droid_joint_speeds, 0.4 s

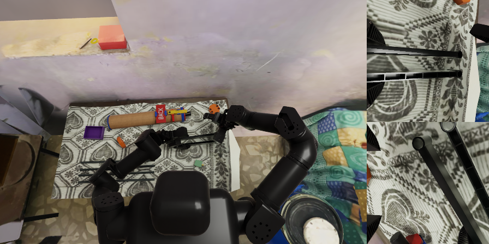R joints -119 -41 153 -104 9 -3 16, 489 -189 56, 33 29 -90, 31 86 40, 89. L joints -30 30 -53 -115 1 56 -50, 375 -45 15, 5 -64 -77, -100 -8 0, 55. Camera 72 -13 1153, 35 -1 -94, -4 -100 -1

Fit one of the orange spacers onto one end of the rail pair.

[-0.02, 0.08, 0.16, -0.05, 0.63, 0.27, -0.17, 0.07, -0.01, 0.00, 0.00, -0.01, 0.00, 0.02, 0.00, 0.89]
